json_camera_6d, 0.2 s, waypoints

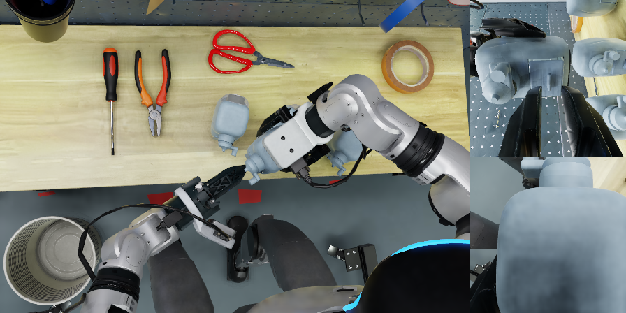R 61 -10 751, -55 38 74, -58 -82 -1, 60. L 9 22 751, 80 -54 24, -21 11 97, 16. Camera 876, 18 -10 -98
{"right": {"position": [0.061, -0.010, 0.751], "rotation": [-0.603, 0.435, -0.669, -0.577, -0.817, -0.011], "gripper": 0.060}, "left": {"position": [0.009, 0.022, 0.751], "rotation": [0.556, 0.831, 0.022, -0.209, 0.114, 0.971], "gripper": 0.016}}

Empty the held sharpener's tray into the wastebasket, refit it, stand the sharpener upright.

{"right": {"position": [0.061, -0.010, 0.751], "rotation": [-0.602, 0.434, -0.670, -0.577, -0.817, -0.011], "gripper": 0.020}, "left": {"position": [0.014, 0.018, 0.751], "rotation": [0.548, 0.836, 0.014, -0.206, 0.118, 0.971], "gripper": 0.015}}
